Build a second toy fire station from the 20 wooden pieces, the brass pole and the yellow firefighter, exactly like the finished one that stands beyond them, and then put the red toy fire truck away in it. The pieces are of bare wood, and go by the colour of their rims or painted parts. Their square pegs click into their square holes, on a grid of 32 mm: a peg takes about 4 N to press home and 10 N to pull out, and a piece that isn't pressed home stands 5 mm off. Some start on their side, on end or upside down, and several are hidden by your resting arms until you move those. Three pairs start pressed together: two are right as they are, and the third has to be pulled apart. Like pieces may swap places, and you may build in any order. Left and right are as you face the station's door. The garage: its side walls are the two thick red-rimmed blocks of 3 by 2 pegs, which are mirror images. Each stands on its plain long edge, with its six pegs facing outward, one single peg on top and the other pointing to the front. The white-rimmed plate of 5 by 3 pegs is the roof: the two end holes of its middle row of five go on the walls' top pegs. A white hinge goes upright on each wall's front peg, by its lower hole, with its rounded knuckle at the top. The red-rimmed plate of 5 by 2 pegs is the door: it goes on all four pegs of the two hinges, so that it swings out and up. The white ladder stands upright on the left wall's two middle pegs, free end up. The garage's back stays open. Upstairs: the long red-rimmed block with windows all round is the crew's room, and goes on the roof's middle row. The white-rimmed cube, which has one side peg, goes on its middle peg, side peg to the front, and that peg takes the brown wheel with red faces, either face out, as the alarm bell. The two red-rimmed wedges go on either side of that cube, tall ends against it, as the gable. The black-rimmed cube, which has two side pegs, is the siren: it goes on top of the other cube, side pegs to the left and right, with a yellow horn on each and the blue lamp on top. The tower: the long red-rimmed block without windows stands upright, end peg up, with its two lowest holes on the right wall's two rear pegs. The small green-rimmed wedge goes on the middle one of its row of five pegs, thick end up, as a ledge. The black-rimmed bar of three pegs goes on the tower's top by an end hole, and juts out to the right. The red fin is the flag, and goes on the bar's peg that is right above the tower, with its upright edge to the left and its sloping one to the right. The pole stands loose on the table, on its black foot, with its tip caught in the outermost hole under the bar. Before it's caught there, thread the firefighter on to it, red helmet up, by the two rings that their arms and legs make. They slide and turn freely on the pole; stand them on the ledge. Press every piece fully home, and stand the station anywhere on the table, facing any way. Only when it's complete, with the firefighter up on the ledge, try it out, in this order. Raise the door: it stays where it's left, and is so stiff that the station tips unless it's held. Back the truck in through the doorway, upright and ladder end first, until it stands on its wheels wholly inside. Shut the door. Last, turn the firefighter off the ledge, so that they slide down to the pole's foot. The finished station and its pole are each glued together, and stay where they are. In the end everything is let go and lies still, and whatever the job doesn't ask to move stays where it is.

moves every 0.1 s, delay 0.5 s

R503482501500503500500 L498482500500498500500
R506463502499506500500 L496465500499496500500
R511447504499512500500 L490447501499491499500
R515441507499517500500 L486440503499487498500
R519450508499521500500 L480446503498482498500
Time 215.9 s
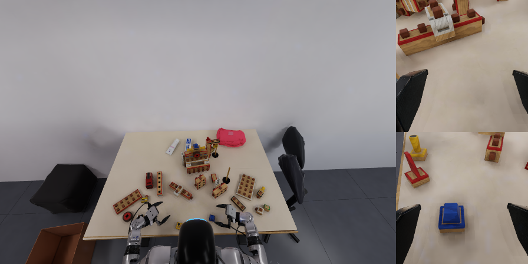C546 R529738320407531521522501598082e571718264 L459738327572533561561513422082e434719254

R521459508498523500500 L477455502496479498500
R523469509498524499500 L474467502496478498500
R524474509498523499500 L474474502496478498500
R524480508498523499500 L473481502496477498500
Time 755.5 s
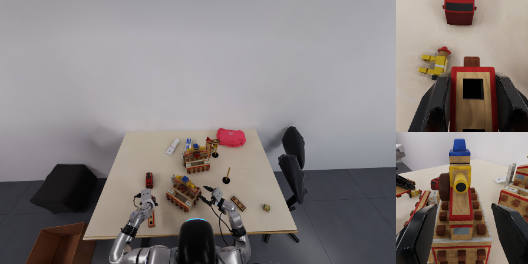C546 R509710341415503552552502585051e559726278 L432736340484571568597498525032e424703270

R512499473487485507496 L520468500510514485490
R508502476486485508500 L525469500510514484490
R504506480485485508500 L530471499510514483490e503511503
R502508481485485507500 L533473499510515483490e504514505
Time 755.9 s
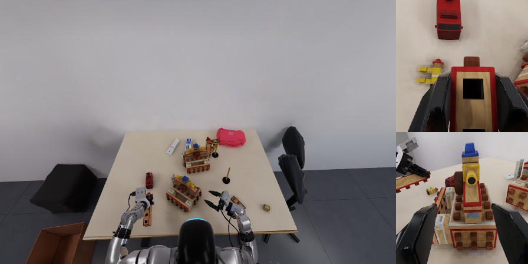C546 R517708332410503544544511589051e565723273 L433727341501567575598483514032e423700267

R498510484485485507500 L536474499511515483490
R495511485485485507500 L536476497510515485490
R487514490485485507500 L539476497510516484490
R482517494485485507500 L541476497510516484490
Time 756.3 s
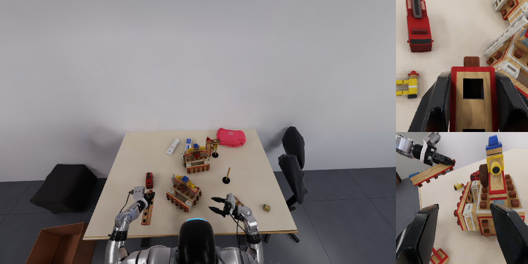C546 R520707323404501527526527593048e569721270 L439718341523556579594467496032e423700266

R473519501487487506500 L540479497509515484490
R468521506489489504500 L538481497508514485490
R473517506492492502500 L529485497506511488490
R476514507494495501500 L532484497507512488490
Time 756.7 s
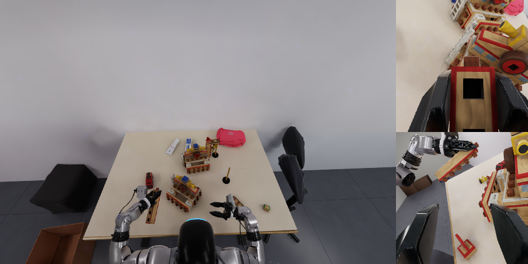C546 R520710318401497512509542590048e569719271 L449712341543543580586453479032e424705267

R477512508495496500500 L537483496508513486490e515518516
R483508507497498500500 L528487497506510490490e513516514
R493505504 L529489497506510491490
R498503501e504497501 L534490496507512490490
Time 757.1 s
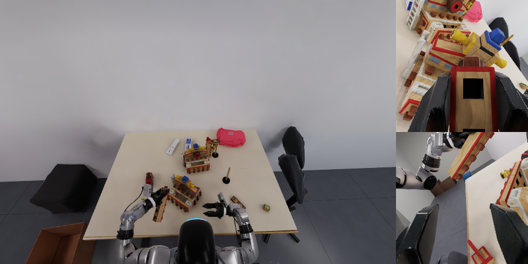C546 R510716318401489495489556582048e564722278 L463704341563523574570442458032e427710271

Re504496501 L530491497506510490490
L531491497506510491490
R499497500 L535491496507511490490
R500498501 L533491496507511490490
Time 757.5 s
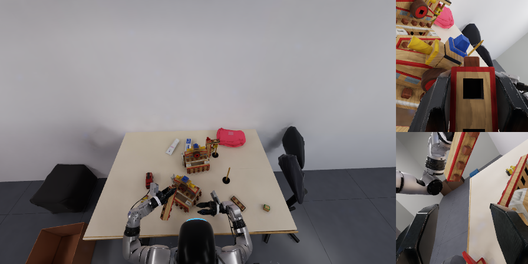C546 R503719320401487490485560579048e560723283 L473700341573508568556437446032e431715275

R500498501 L530495497506509492490
R500498501 L527497497505508493490
R500498501 L526498497505508492490
R500498500 L523498497504507494490
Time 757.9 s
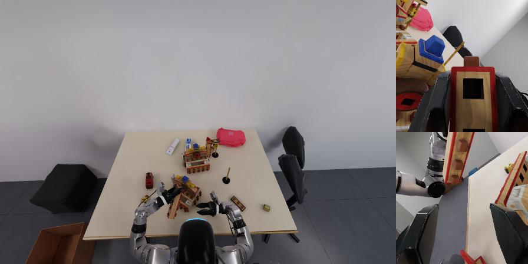C546 R503720320401489491486560578048e561723283 L484697340581494558542436435032e436719280

R500498500 L516497498503505496490
R500498501 L514498497503505497490
R500498500 L512498497503504496490
R500498500 L513498497503504496490
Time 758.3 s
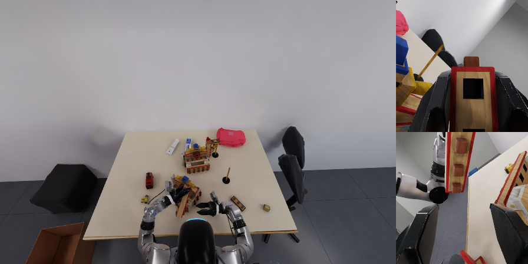C546 R503720320401488491486560578048e561723283 L494696340585482549528437428032e443723283

R500498500 L512498497503504496490
R500498500 L512498497503504497490
R500498501 L512498496502504497490
L511497496502504497490
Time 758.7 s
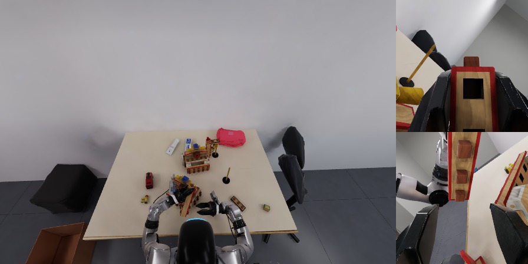C546 R503720320401488491486560578048e561723283 L499697340586477545523438425032e446725285

L508496496502504497490
L506496497502503498490
L504495496502502498490
L504495496502502499490
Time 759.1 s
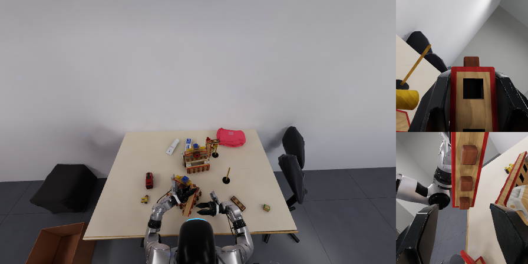C546 R503720320401488491486560578048e561723283 L501698341587474543519438424032e448726285

L504494496501502499490
L504495495501503499490
L504495495501503498490
L504494495502503498490
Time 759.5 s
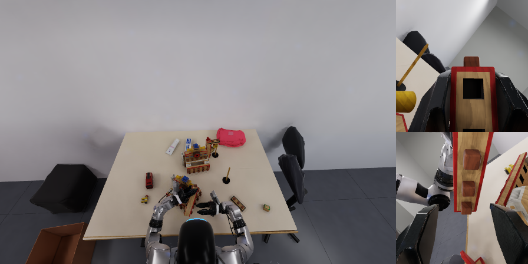C546 R503720320401488491485560579048e561723283 L503698341587473541517439423032e449726285

L504494495502503498490
L504494496501502498490
L504495496
L504495496
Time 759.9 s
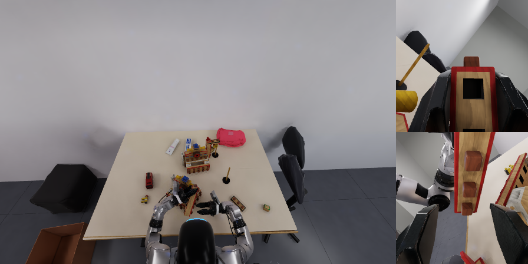C546 R503720321401488491485560579048e561723283 L503698341587473542518439423032e449726285

L504494496502503498490
L504494496502503498490
R492499499 L504494496501502498490
R485499499500498500500 L504495496
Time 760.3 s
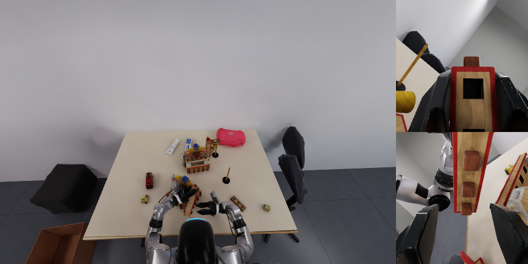C546 R503720321401488491485560579048e561723283 L503698340587472541517439423032e449726285

R486499499 L504495496
R487500499 L504494495501503498490
R489502499498499500500 L504494495501503498490
R488501499 L504495495501503498490
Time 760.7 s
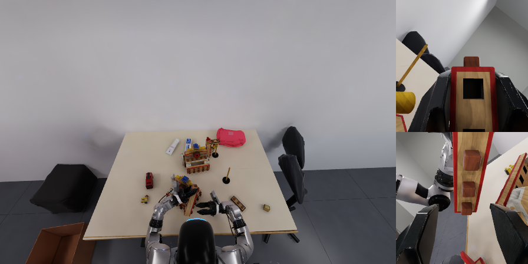C546 R502720321401488491485560579048e561723283 L503698341587472541517439423032e449726285

R492501499 L504495495501503498490
R492501499 L504494495502503498490
R492501499 L504495495501503498490
R491500499 L504495496
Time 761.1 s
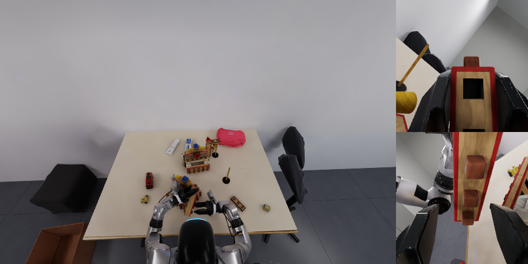C546 R498719320401487489484560579048e559723285 L503698341587473542518439423032e450726285

R491500499500498500500 L504495496
R492500499 L504495496
R495502499 L504495496
R497502499 L504495496
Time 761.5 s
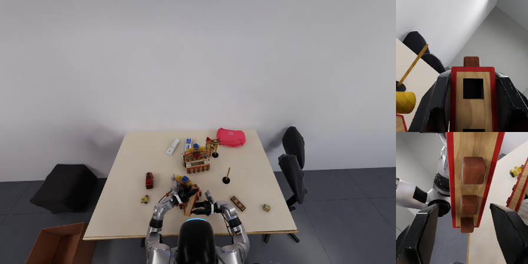C546 R496719320401487489483560578048e557724285 L503698341587472541517439423032e450726285

R498502499500500499460 L504495496
R498502500500500499460 L504494495502502499490
R498501499500500500466 L504494496
R498500498500499500469 L503495496
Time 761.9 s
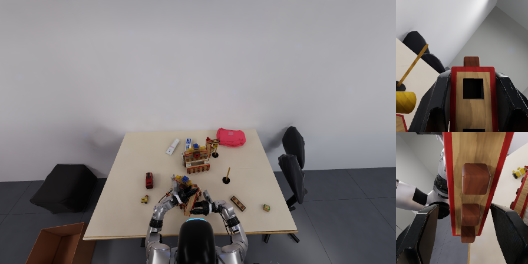C546 R493718320402486487482560578048e556724286 L503698341587472541517439423032e450726285

R498501498500499500469 L503496497
R498501498500499500469 L503495497
R498501498 L503496497
R498501498 L503495497
